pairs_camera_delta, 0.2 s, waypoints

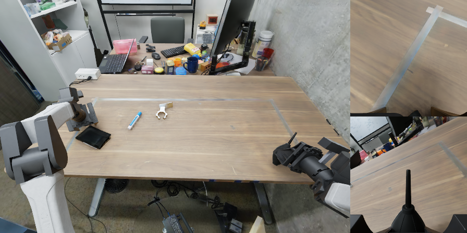R 401 145 629, -12 -47 87, 90 32 29, 40. L -432 51 807, -28 15 95, 89 -33 32, 74. Camera 633, 0 -69 -72

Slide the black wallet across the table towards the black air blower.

R: position x=-3 y=-11 z=-8 rotation rx=+2.0 ry=-0.3 rz=-1.8 grip=-25 | L: position x=+0 y=-2 z=-1 rotation rx=+0.1 ry=+0.1 rz=+0.1
